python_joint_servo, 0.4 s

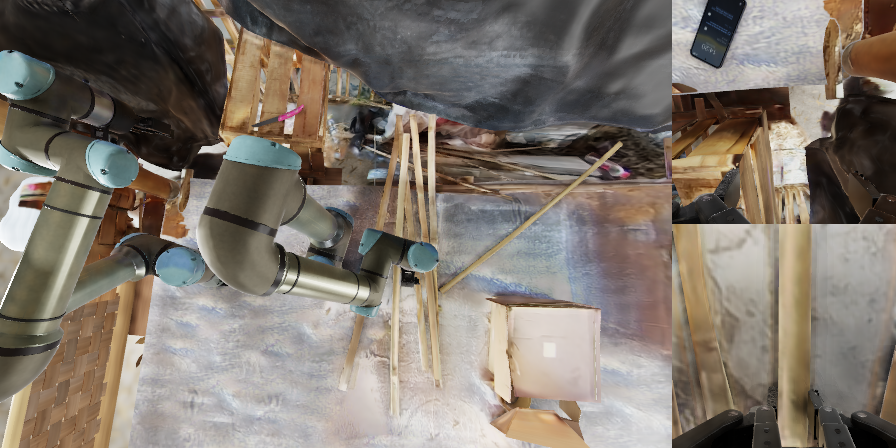R joints -14 -105 154 -139 -90 -102, 70 -482 17, 0 0 -100, 2 100 0, 26. L joints 76 -117 114 -100 -89 -8, 374 261 314, 21 -2 -98, 9 100 0, 87. Camera 36 -287 984, 15 4 -99, 6 -100 -3
right.servo_j([-0.250, -1.835, 2.682, -2.430, -1.569, -1.784])
right.gripper.move(0.026)
left.servo_j([1.330, -2.048, 1.995, -1.737, -1.552, -0.138])
left.gripper.move(0.087)

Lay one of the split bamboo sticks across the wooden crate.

right.servo_j([-0.237, -1.974, 2.611, -2.220, -1.568, -1.785])
right.gripper.move(0.000)
left.gripper.move(0.088)
